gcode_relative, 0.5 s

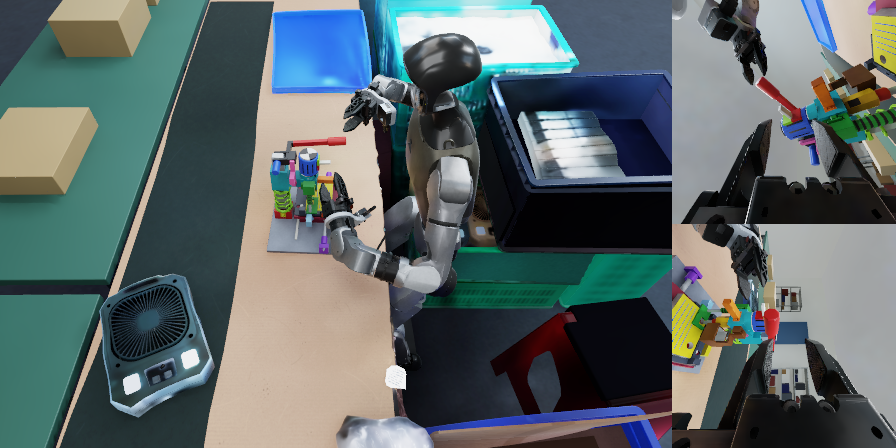R 192 -116 247, 60 80 1, 0 -1 100, 34. L 236 16 181, 17 -96 21, 60 -7 -80, 45. Camera 260 737 948, -3 -61 -79, -100 5 0

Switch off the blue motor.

T1 G91 G1 X0.3 Y7.1 Z-15.3 A0.4 B-0.3 C0.3 S33.8
T2 G91 G1 X0.0 Y0.0 Z0.0 A0.0 B0.0 C0.0 S45.1
